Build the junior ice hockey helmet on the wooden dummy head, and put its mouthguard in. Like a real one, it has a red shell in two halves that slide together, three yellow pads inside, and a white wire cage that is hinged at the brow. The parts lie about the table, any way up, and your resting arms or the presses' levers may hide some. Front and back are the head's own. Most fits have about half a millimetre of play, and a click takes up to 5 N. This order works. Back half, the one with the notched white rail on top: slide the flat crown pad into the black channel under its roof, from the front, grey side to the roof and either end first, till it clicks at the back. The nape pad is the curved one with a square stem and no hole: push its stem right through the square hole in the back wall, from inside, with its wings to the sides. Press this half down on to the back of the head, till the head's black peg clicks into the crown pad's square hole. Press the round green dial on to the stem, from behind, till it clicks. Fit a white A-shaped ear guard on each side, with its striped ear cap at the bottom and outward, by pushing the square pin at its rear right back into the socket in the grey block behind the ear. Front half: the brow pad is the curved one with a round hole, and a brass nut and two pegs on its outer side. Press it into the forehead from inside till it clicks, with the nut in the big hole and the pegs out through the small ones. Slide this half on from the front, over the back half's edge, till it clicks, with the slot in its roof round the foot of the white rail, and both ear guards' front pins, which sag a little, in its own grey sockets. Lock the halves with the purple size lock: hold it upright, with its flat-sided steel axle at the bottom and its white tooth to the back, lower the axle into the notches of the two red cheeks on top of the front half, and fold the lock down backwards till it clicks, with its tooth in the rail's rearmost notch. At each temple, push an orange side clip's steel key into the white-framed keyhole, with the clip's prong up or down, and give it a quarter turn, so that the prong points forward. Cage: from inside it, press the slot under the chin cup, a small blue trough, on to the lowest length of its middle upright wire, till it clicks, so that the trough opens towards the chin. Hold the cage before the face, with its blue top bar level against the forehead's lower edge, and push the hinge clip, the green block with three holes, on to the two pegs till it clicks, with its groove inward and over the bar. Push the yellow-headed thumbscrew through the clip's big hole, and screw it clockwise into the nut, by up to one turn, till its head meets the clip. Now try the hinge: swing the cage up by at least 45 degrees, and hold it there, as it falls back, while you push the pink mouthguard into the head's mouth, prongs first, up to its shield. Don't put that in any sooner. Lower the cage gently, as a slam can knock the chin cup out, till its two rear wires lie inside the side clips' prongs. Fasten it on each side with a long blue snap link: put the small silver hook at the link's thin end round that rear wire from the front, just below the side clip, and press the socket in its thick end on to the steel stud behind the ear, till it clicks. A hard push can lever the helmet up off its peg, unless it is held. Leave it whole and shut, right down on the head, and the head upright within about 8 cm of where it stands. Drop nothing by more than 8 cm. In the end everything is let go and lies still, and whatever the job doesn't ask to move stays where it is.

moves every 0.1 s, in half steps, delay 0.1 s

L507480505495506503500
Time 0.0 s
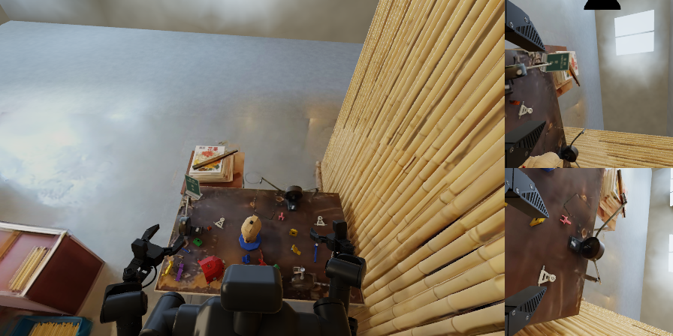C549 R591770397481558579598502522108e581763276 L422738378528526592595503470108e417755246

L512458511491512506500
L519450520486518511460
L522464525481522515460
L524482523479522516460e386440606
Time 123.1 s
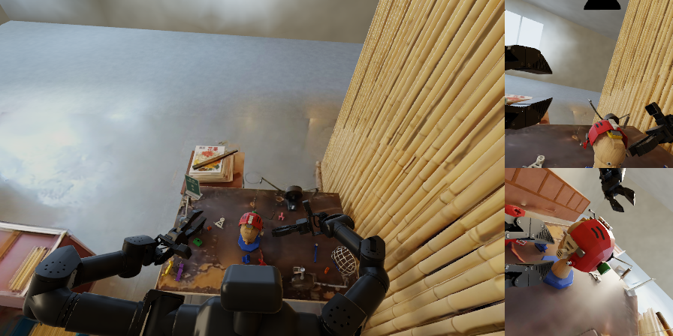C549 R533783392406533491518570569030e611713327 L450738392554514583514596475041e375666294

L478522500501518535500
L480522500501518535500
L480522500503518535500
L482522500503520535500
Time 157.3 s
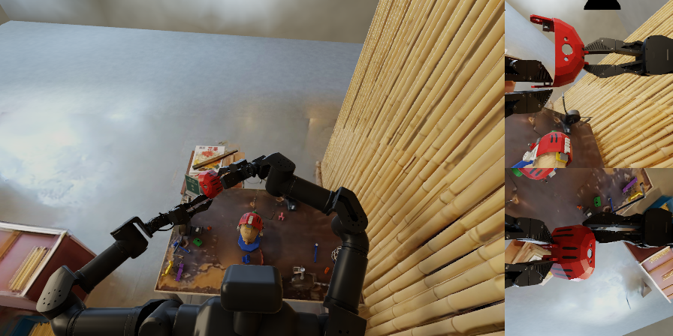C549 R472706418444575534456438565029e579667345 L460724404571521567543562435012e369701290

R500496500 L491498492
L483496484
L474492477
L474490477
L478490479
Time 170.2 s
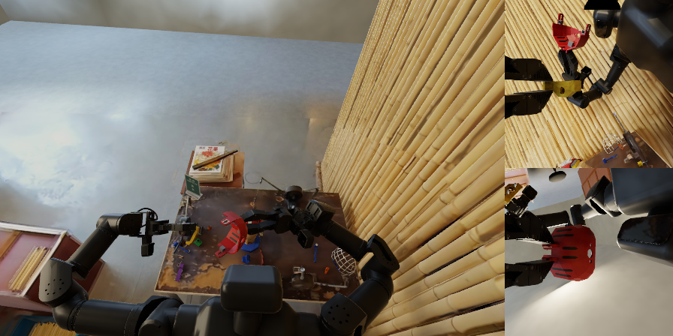C549 R495676348409469473517411542029e615711324 L453712364598481493520583553015e371695298

L526464491505508487490
L525466488504506489490
L533450486507506483490
L540442481508508479490
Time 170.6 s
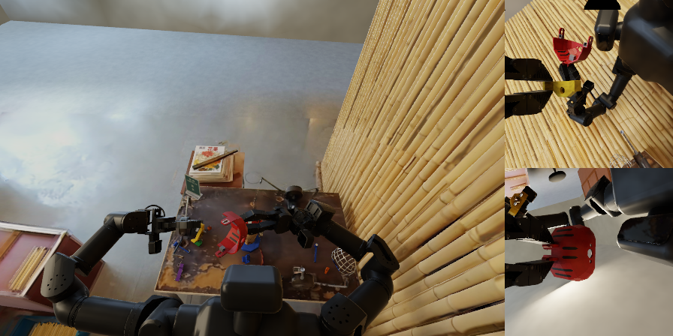C549 R495676348409469473517411542029e615712324 L459702362595470487532577555015e371693300

L525464487505506487490
L523466484507504487490
L530448481510504482490
L537440477510506478490
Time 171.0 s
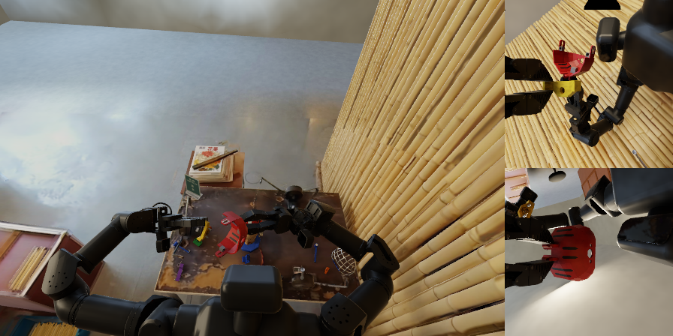C549 R495676348409469473517411542029e615712324 L465693359590460481543569558015e372692301

L525464485505504487490
L521464484507504487490
L526448483512502482490
L531442477512504482490
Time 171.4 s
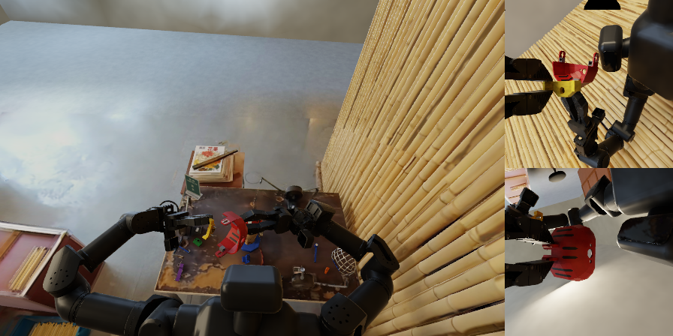C549 R495676348409469473517411542029e615712324 L470683356584451477552560561016e372691303

L522462482507504487490
L511468486507502493490
L504468489509502496490
L504466491509502494490
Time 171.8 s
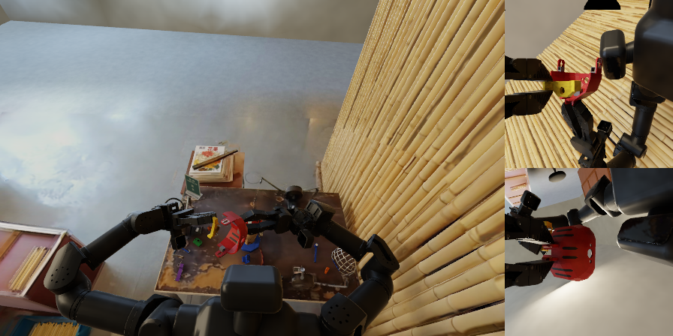C549 R495676348409469473517411542029e615712324 L474674352579446472558551563016e373690304

L503472493507502495490
L503478494507502497490
L501480494507500497490
L501484496
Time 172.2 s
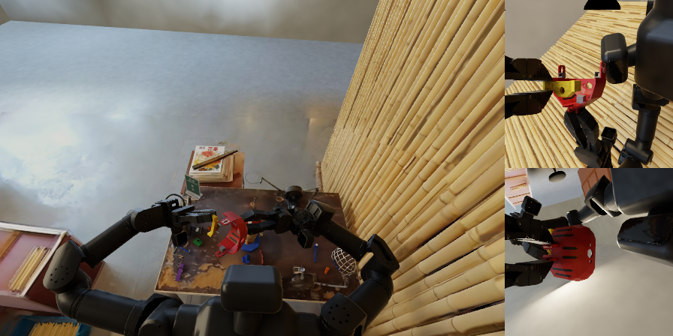C549 R495676348409469473517411542029e615712324 L474669351577445468560546565016e373688305

L501484496502500498490
L501486496505502497490
L503486496
L502492498
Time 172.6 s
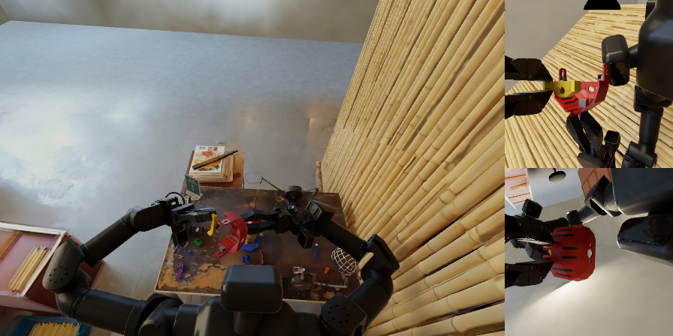C549 R495676348409469473517411542029e615712324 L474666350576444466561543566016e373688305

L500496500
hold
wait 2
L525494485
L548490471
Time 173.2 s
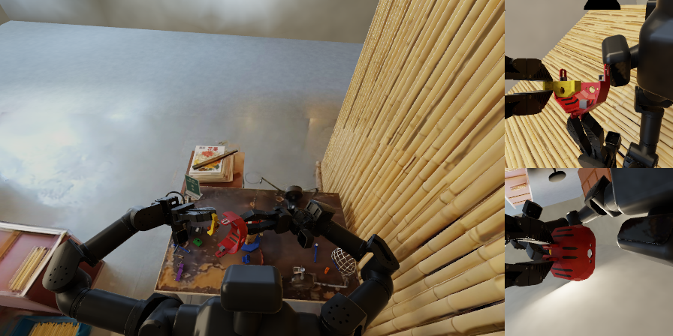C549 R495676348409469473517411542029e615712324 L475665350576444466561543566016e373687305

L536494470
L531496476500500500490
L535494478
L534494474
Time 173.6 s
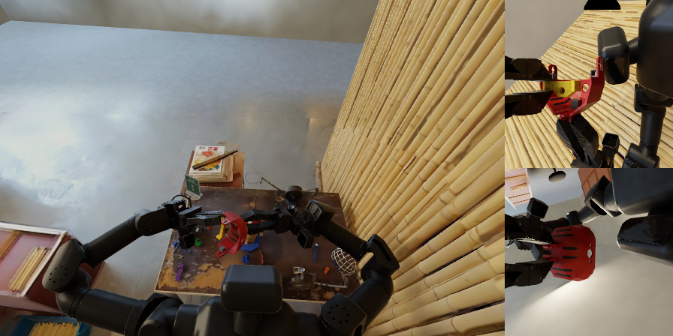C549 R495676348409469473517411542029e615712324 L483664345576445467560543567016e373687306

L524496480
L520496483
L517496487
L514496489
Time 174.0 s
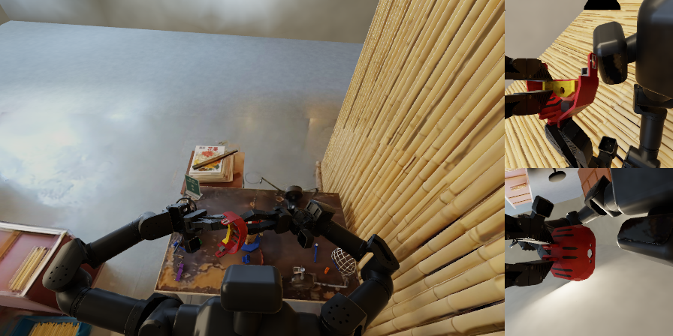C549 R495676348409469473517411542029e615712324 L488663341576445467561543567016e374687306

L512496490
L510496490
L508494491
L507492493
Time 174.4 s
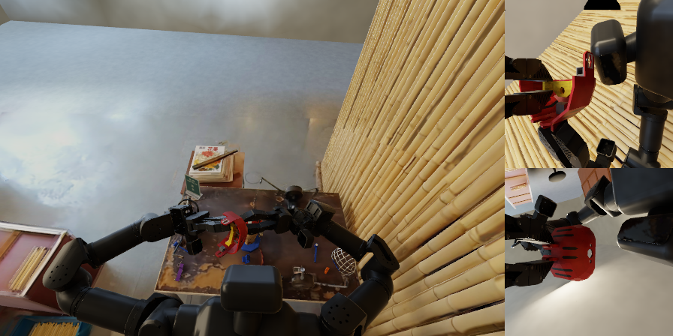C549 R495676348409469473517411542029e615712324 L490662340576444467561543567016e374686306

L507494495
L505496495
L502498498
hold
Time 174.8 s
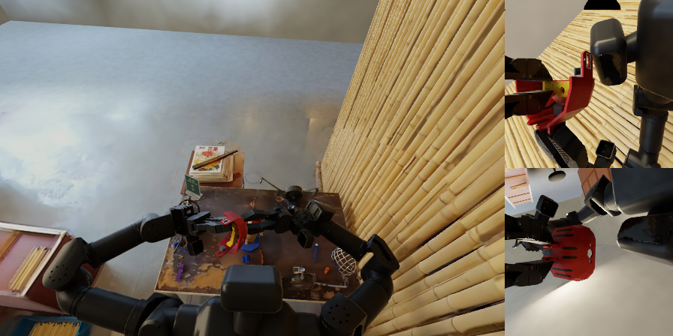C549 R495676348409469473517411542029e615712324 L491661339576445467561543567016e374686307

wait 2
L500496500498498498490
L502496500
L502498498
L504498499
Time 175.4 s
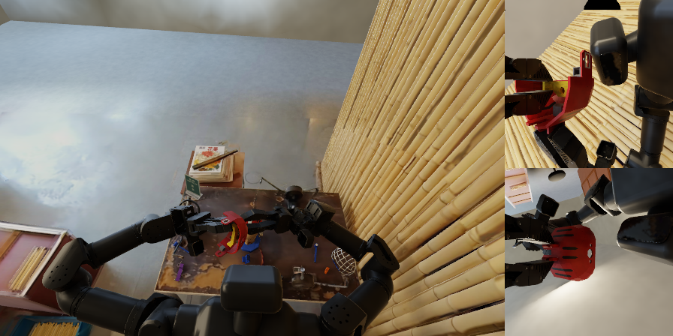C549 R495676348409469473518411542029e615712324 L491661338576444467561543567016e374686306

L505498497
L505498497
L505498497
L505498497
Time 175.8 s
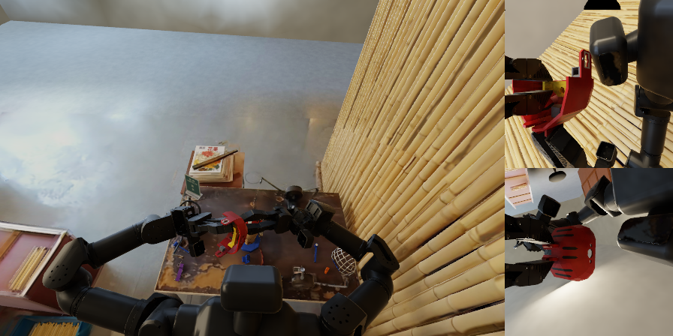C549 R494676348409469473517411542029e615712324 L492661338576444467561543567016e374686307

L504498499
L504500499
hold
hold
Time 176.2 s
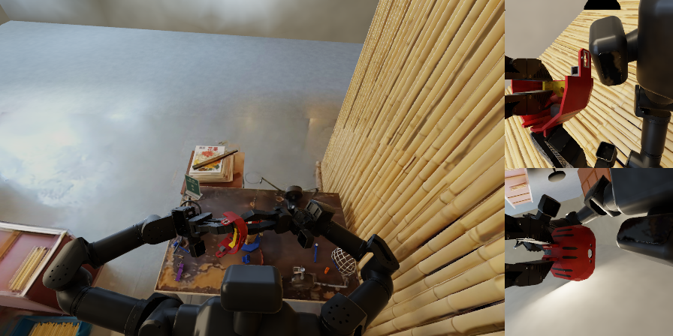C549 R495676348409469472517411542029e615712324 L493660338576444467561543567016e374686307

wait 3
L500500498498498498490
L505500495
L507500493
L507498493
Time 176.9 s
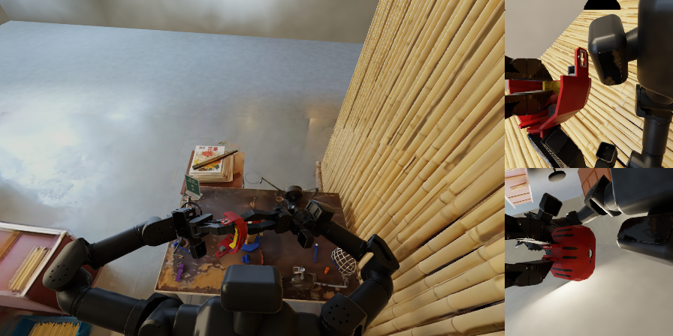C549 R495676348409469473517411542029e615712324 L494660337576443468560543567016e374686307

L505498495
L505498497
L503498496
L505498497
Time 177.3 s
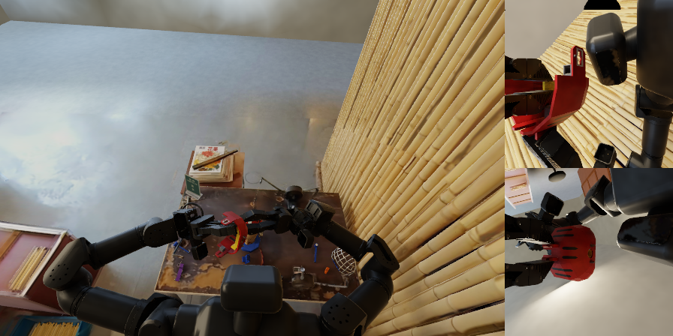C549 R495676348409469472517411542029e615712324 L495660336576443468561543567016e374686307

L505500495
L505500497
L500500500
R498504502
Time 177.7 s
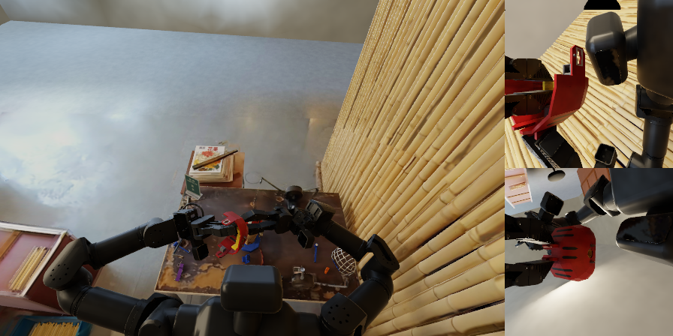C549 R495676348409469472518411542029e615712324 L495660336576442469561543567015e374686307

R498504502
hold
hold
L500500498498498500490
hold
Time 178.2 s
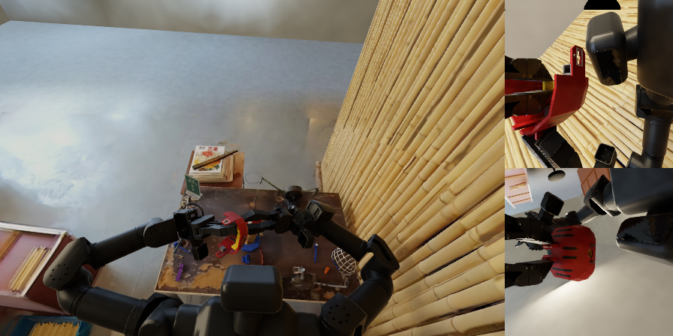C549 R495676348409469472518411542029e615712324 L495660336576442469560543567016e374686307

L503500496
L505500495
R498502502 L505500495
R498504502 L503500494
